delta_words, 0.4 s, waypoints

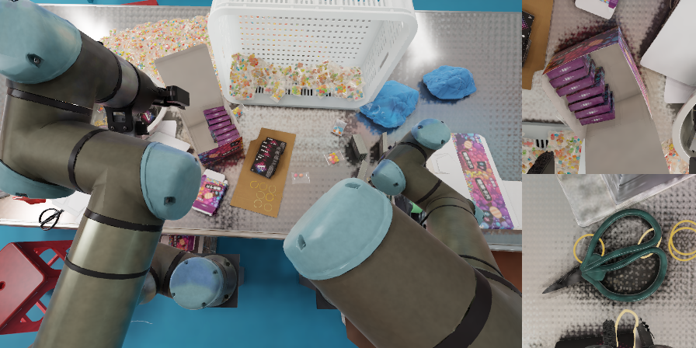R 380 788 289, -1 100 0, -49 0 -87, 15. L -226 435 342, 0 89 46, -100 0 0, 88. Camera 852, -1 93 37, 100 2 0

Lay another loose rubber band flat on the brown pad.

R left 62 up 33 near 3 cw 4 open 1
